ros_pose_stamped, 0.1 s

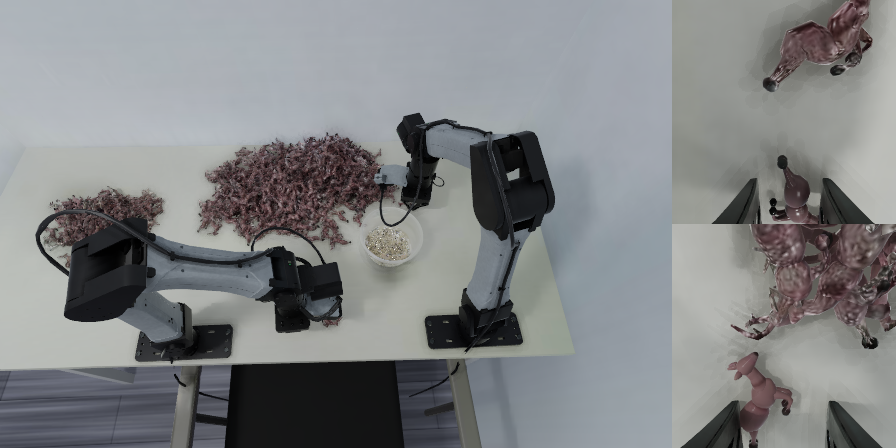R 332 -224 14, 2 0 -100, 97 -24 2, 42. L 45 72 16, 0 1 -100, -100 -6 0, 31. Camera -179 -17 837, 48 -1 -88, -4 -100 -1
right_pose: {position: {x: 0.3323, y: -0.2237, z: 0.0141}, orientation: {x: 0.787, y: 0.617, z: 0.007, w: 0.008}}
right_gripper: {position: 0.0422}
left_pose: {position: {x: 0.0448, y: 0.0720, z: 0.0161}, orientation: {x: -0.729, y: 0.685, z: 0.003, w: 0.002}}
left_gripper: {position: 0.0308}

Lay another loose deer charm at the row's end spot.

right_pose: {position: {x: 0.3249, y: -0.2225, z: 0.0121}, orientation: {x: 0.792, y: 0.610, z: -0.003, w: 0.002}}
right_gripper: {position: 0.0368}
left_pose: {position: {x: 0.0448, y: 0.0720, z: 0.0161}, orientation: {x: -0.728, y: 0.685, z: 0.003, w: 0.002}}
left_gripper: {position: 0.0310}
